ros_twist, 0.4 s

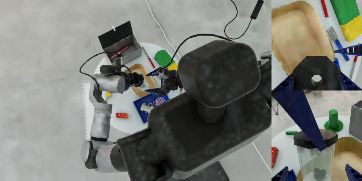R 296 12 129, 46 80 -39, 84 -54 -12, 77. L 324 51 144, 14 -53 -84, -29 -83 48, 60. Camera -32 246 1377, 25 -13 -96, -47 -89 0

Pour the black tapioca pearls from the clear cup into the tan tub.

right_twist: {linear: {x: 0.018, y: 0.031, z: -0.015}, angular: {x: 0.00, y: 0.00, z: 0.00}}
right_gripper: {position: 0.078}
left_twist: {linear: {x: -0.002, y: -0.003, z: 0.000}, angular: {x: 0.00, y: 0.00, z: 0.00}}
left_gripper: {position: 0.019}
